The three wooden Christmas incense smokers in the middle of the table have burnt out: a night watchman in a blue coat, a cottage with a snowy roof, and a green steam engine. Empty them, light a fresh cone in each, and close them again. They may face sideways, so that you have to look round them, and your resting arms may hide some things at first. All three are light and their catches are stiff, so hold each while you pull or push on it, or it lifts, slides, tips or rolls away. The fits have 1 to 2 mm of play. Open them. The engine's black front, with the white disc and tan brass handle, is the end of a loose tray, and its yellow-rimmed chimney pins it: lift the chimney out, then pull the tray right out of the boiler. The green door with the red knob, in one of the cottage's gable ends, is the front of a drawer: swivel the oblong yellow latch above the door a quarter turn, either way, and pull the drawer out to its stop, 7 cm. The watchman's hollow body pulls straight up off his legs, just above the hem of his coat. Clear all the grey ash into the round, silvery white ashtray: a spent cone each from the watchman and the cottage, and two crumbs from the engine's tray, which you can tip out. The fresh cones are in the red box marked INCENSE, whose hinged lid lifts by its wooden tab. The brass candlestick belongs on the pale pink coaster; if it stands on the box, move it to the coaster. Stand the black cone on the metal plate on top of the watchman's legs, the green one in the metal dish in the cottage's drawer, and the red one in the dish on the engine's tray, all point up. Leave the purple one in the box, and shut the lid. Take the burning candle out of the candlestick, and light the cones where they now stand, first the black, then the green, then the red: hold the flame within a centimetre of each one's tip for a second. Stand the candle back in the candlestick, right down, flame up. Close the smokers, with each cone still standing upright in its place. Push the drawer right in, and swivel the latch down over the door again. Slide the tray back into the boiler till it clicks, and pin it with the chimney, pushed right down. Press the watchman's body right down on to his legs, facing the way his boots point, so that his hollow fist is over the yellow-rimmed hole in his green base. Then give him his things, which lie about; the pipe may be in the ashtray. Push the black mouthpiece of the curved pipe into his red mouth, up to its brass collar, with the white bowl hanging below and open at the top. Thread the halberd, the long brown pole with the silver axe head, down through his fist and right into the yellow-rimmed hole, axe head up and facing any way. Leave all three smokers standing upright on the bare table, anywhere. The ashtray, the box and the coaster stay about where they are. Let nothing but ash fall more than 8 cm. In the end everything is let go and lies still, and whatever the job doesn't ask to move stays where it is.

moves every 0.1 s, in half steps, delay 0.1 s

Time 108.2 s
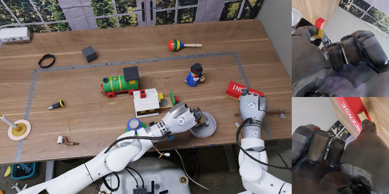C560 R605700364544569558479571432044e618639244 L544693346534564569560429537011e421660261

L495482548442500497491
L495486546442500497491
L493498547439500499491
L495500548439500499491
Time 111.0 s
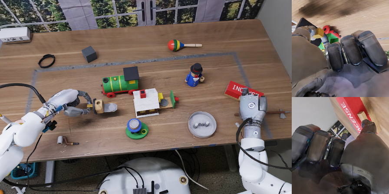C560 R605700364544569558479571432044e618639244 L441700356550587507482502598011e390642233

L450560495498490500491
L476550496
L498534498
L500520502
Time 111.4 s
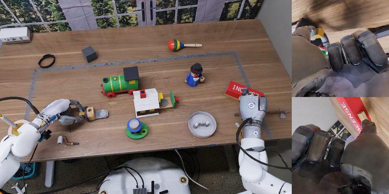C560 R605700364544569558479571432044e618639244 L431713355549587509476504597011e391644232

L501506504
L499498504
hold
hold
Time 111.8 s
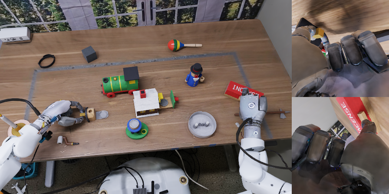C560 R605700364544569558479571432044e617640244 L431714355549587509476504597011e392645233

R501516508 L500498502500500500529
R502532514 L500498502500500500529
R503542523 L500498500500500500520
R504544525
R508532527 L496488499
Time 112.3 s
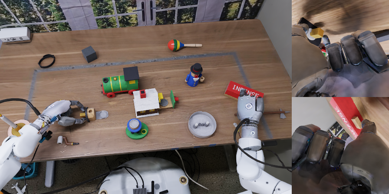C560 R605707367543569558479571432044e614644245 L431714355549587509475504597036e392645233

R510520530e480522511 L488478498
R512506530e488514512 L480466497
R518496529 L477462495
R516478527498502502500 L481468495
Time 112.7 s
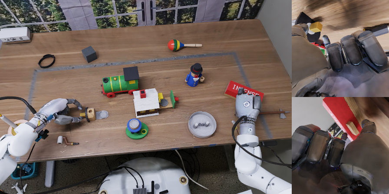C560 R607711372543569558479570432044e612647247 L429709355550586509475504597036e391643232

R511462522495500505500 L484476496
R508450525493500505500 L495488495
R511454524491500505500 L498496498
R514456530491500507500
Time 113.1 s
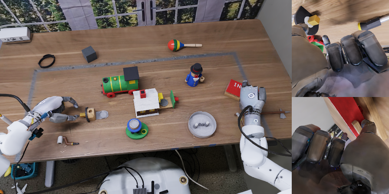C560 R610705376542573554477566429044e616641250 L426705355549587510475503597036e389640231

R517460535491500507500
R520464541491500505500
R520470543491500505500
R522480546491500507500
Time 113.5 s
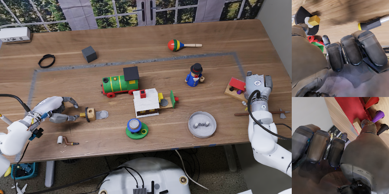C560 R613698384538580547474558423044e622633255 L426705355549587509475504597036e389640231

R525484548491500507500
R526494546491500505500
R524502544491500505500
R519508533491500505500
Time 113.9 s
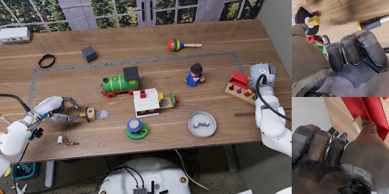C560 R618697392535583543472553420044e623630260 L426705354549587509475504597036e389640231

R513512524493500503500
R510512518495502503500
R508512513495502503500
R503508507
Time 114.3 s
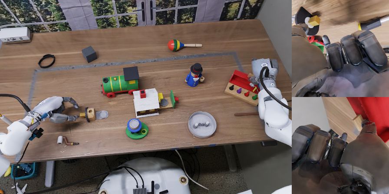C560 R620698397533586540471549418044e622630264 L426705354549587509475504597036e389640231

R500506502
R498506500
R498506498
R498504498
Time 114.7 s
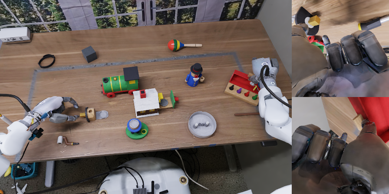C560 R621698398533586539470549418044e622629264 L426705354549587509475504597036e389640231

R498504498
R498504498
R498504498
R498504498
R498504498
R498504498
R498504498
R498504498
R498504498
R498504498
R498504498
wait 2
R493482493498498500500
R490462488496496501500
R468444483481480505500
R450426485471464508500
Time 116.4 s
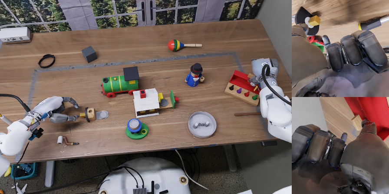C560 R618697395529589534472542414044e624625264 L426705354549587509475504597036e389640231

R439448489467456507500e518422499
R439490487462454509500e502470516
R461532488466462509500
R471540506475468506500
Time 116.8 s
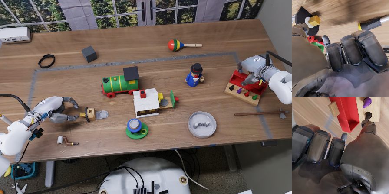C560 R604695388514598514500514401044e628611266 L426705354549587509475504597036e389640231

R481544503481478503500e483554536
R484528510490486502500e481564521
R497496520
R507480523
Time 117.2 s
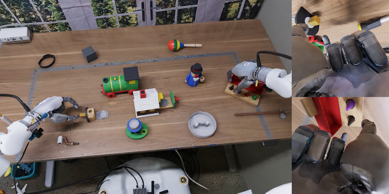C560 R598705386509600501516499401044e625618273 L426705354549587509475504597036e389640231

R508482517
R506486513
R506486513
R506486513
R506486513
R506486513
R506486513
R506488511
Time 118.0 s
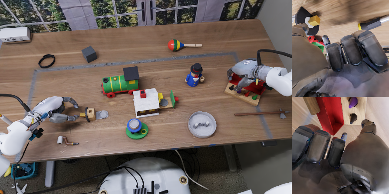C560 R599704387509600502515500401044e625618273 L426705354549587509475504597036e389640231

R505492507
R501496504
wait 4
R502514502500500500486
R501530504500500500486
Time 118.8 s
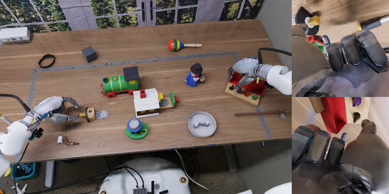C560 R599704389509600503515502401035e624620274 L426705354549587509475504597036e389640231

R502542500
R502542500e483542504
R502536500e483538504
R504528503
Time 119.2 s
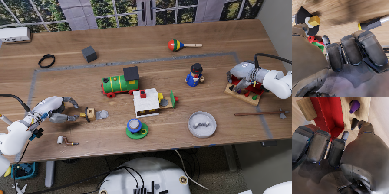C560 R599713388509600502516501401030e622625274 L426705354549587509475504597036e389640231

R505510507
R500504500
hold
hold
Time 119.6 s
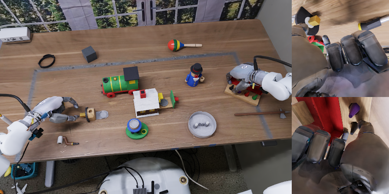C560 R600714389509600503515501401030e621627275 L426705354549587509475504597036e389640231

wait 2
R500500498500500502470
R502502498500500502470
R504502499500502500493
R502500498500502500493
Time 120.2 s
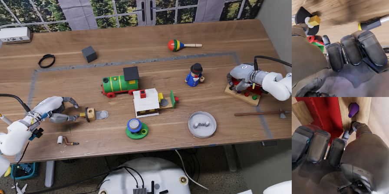C560 R600714389509600503515502401009e621627275 L427705354549587509475504597036e389640231

R498500498498500500493
hold
hold
hold
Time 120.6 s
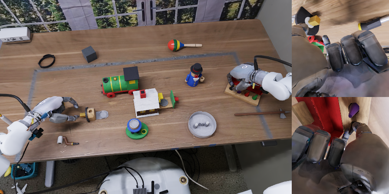C560 R600714389509600502515501401009e621626275 L427705354549587509475504597036e389640231

hold
R500482500
R500464500
R485448494502496500493
R468444485502494500493
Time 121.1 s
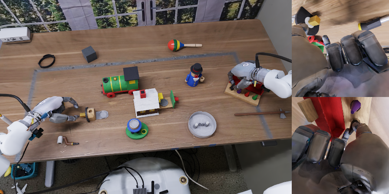C560 R600709388509600502515501401009e622625274 L427705354549587509475504597036e389640231

R428460465500486500493e511494469
R396476450500482500493e505512466
R379484444500478502493
R379480444500478500493
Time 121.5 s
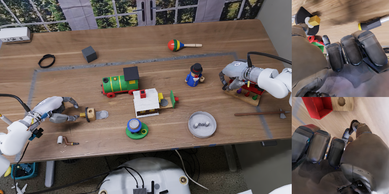C560 R581701380508600503526501404009e624623268 L427705354549587509475504597036e389640231

R381482444500478500493
R379482444500478500493e492526487
R379484444500478500493e489534492
R374478447502478502493
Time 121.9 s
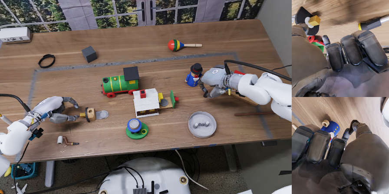C560 R560698370508600503539500408009e624625266 L427705354549587509475504597036e389640231

R378476450502478500493
R377480445502478500493
R375480445502478502493
R375478445500478502493
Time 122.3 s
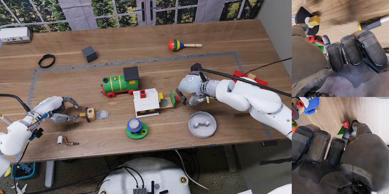C560 R536695359508600505552501414009e620631268 L427705354549587509475504597036e389640231

R377478445500478500493
R374478447502478502493
R375478445502478502493
R377478445500478500493
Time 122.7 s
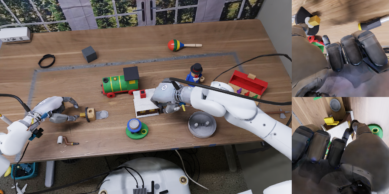C560 R512691349507600506564500423009e612640274 L427705354549587509475504597036e389640231

R388480451500480502493
R401482459502482502493
R432488470502486500493
R453490479500490500493
